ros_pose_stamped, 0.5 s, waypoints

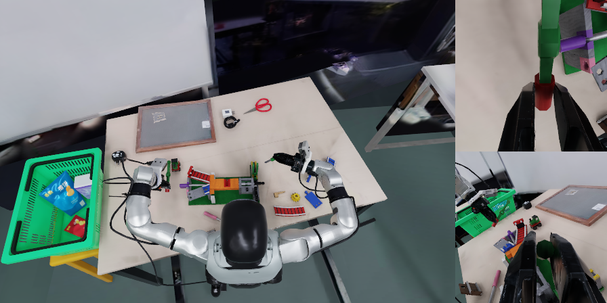R 329 -130 239, 38 93 -4, 85 -36 -38, 13. L 268 292 131, 23 -25 -94, -21 -96 20, 14. Camera -153 31 1095, 51 2 -86, -1 -100 -2
right_pose: {position: {x: 0.3294, y: -0.1304, z: 0.2390}, orientation: {x: -0.666, y: -0.279, z: -0.488, w: 0.491}}
right_gripper: {position: 0.0131}
left_pose: {position: {x: 0.2678, y: 0.2919, z: 0.1311}, orientation: {x: 0.981, y: -0.090, z: 0.126, w: 0.115}}
left_gripper: {position: 0.0144}

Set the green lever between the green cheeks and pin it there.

right_pose: {position: {x: 0.3539, y: -0.1649, z: 0.1812}, orientation: {x: -0.690, y: 0.042, z: -0.377, w: 0.616}}
right_gripper: {position: 0.0000}
left_pose: {position: {x: 0.3088, y: 0.2674, z: 0.1994}, orientation: {x: 0.884, y: -0.401, z: 0.240, w: 0.002}}
left_gripper: {position: 0.0000}
